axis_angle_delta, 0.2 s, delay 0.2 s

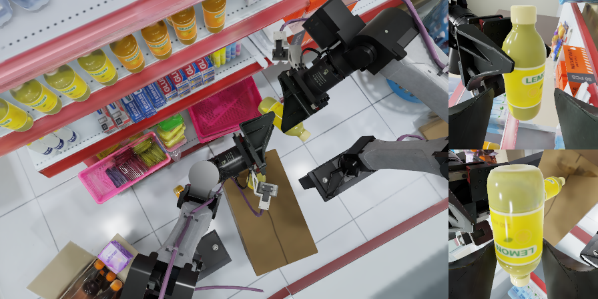R 166 -105 662, 2 69 -73, 10 -72 -68, 46. L 184 -70 656, -6 -99 12, -9 -11 -99, 67. Camera 78 109 1229, 18 -11 -98, -50 -87 0

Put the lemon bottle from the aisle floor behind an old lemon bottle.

right gripper: 0.1
left position: 1.3 -2.3 0.2; rotation: 0.13 -0.12 0.98 1.6; gripper: 6.8
